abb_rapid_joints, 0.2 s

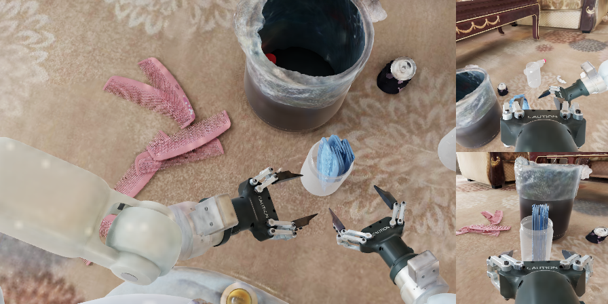R joints -66 59 4 74 13 11 -29, 421 -116 134, 57 68 -46, 77 -64 1, 101. L joints 20 -37 70 -127 -50 11 -41, 335 -26 335, 61 -58 -53, -72 -69 -7, 65. Camera 107 6 1215, 26 12 -96, 41 -91 0
T_ROB_R: MoveAbsJ [-65.7,59.0,3.9,74.2,13.4,11.4,-28.5], vmax, fine, tool0;
T_ROB_R: g_MoveTo 100.6;
T_ROB_L: MoveAbsJ [19.5,-37.0,69.8,-127.1,-50.0,10.8,-41.2], vmax, fine, tool0;
T_ROB_L: g_MoveTo 64.8;

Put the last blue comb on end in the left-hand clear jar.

T_ROB_R: MoveAbsJ [-66.2,58.5,4.2,74.7,13.6,11.3,-28.7], vmax, fine, tool0;
T_ROB_R: g_MoveTo 100.9;
T_ROB_L: g_MoveTo 65.6;
